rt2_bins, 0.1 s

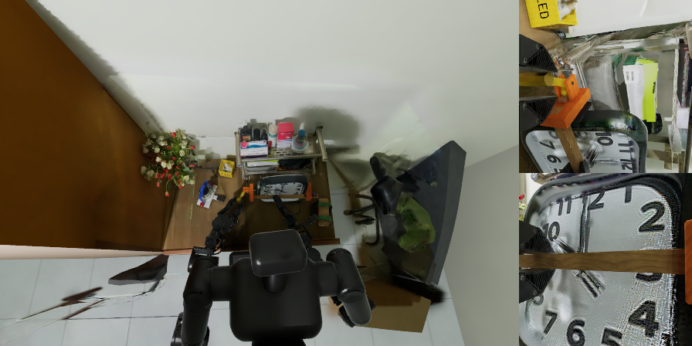R 352 -55 137, 89 46 -1, -1 -1 -100, 16. L 340 134 153, 83 -50 -27, -51 -86 0, 28. Camera 72 40 1344, 33 -1 -94, -4 -100 0

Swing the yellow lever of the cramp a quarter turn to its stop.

0 128 128 128 128 128 128 255 126 122 128 128 128 134 188
